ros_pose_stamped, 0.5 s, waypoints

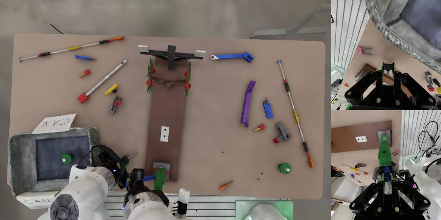R 261 103 229, 3 32 -95, -99 11 0, 20. L 286 168 43, 10 -14 -99, 82 57 0, 30. Camera 455 -8 852, 2 2 -100, -1 -100 -2
right_pose: {position: {x: 0.2609, y: 0.1029, z: 0.2286}, orientation: {x: -0.659, y: 0.734, z: 0.109, w: 0.121}}
right_gripper: {position: 0.0202}
left_pose: {position: {x: 0.2855, y: 0.1678, z: 0.0426}, orientation: {x: 0.463, y: 0.882, z: -0.038, w: 0.076}}
left_gripper: {position: 0.0295}

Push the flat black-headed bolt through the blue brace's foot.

right_pose: {position: {x: 0.2607, y: 0.1031, z: 0.2287}, orientation: {x: -0.659, y: 0.734, z: 0.109, w: 0.121}}
right_gripper: {position: 0.0004}
left_pose: {position: {x: 0.3421, y: 0.1554, z: 0.0700}, orientation: {x: 0.698, y: 0.711, z: -0.058, w: 0.061}}
left_gripper: {position: 0.0000}
